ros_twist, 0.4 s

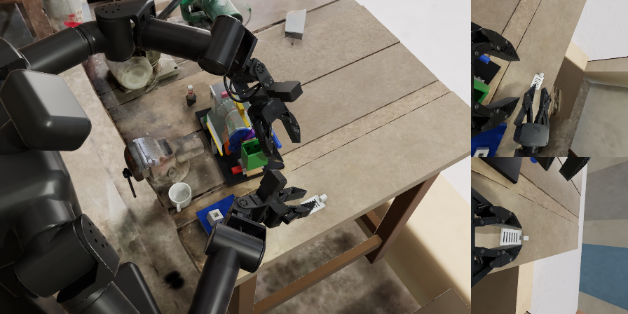R 579 -194 49, 88 0 -48, 4 -100 7, 34. L 582 -86 137, 19 -57 -80, -92 -39 6, 76. Camera 103 -640 1211, 27 47 -84, 87 -49 0

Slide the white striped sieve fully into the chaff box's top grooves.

right_twist: {linear: {x: 0.029, y: -0.005, z: -0.018}, angular: {x: 0.09, y: 0.04, z: -0.07}}
right_gripper: {position: 0.034}
left_twist: {linear: {x: 0.000, y: 0.000, z: 0.000}, angular: {x: 0.00, y: 0.00, z: 0.00}}
left_gripper: {position: 0.076}
